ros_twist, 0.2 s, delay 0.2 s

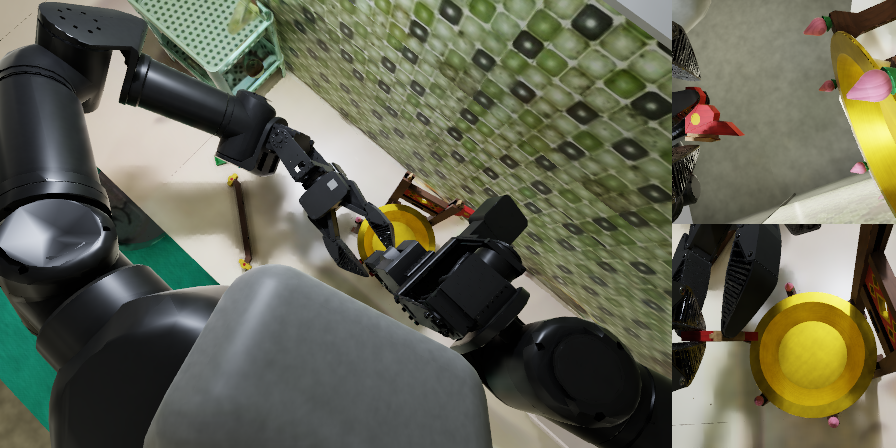R 215 -2 272, -8 23 -97, -12 -97 -22, 7. L 226 5 273, -21 -98 2, 91 -19 37, 51. Camera 160 37 851, 11 10 -99, 67 -74 0

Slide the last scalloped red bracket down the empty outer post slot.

right_twist: {linear: {x: -0.002, y: 0.002, z: 0.000}, angular: {x: 0.00, y: 0.00, z: 0.00}}
right_gripper: {position: 0.000}
left_twist: {linear: {x: 0.010, y: 0.055, z: 0.005}, angular: {x: 0.00, y: 0.00, z: 0.00}}
left_gripper: {position: 0.052}
